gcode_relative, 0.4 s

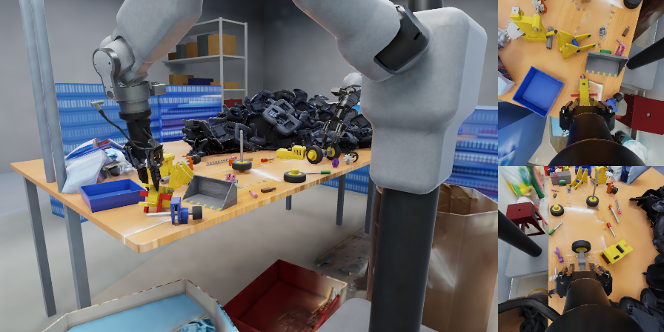R 428 -344 64, 10 49 -86, 99 -16 3, 42. L 435 469 67, 4 -17 -98, -95 -30 1, 27. Camera -249 853 295, 67 -71 -23, -73 -68 0

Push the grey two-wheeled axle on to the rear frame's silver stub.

T1 G91 G1 X2.7 Y6.3 Z-11.6 A-0.4 B1.2 C0.6 S41.8
T2 G91 G1 X0.0 Y0.0 Z0.0 A0.0 B0.0 C0.0 S0.2
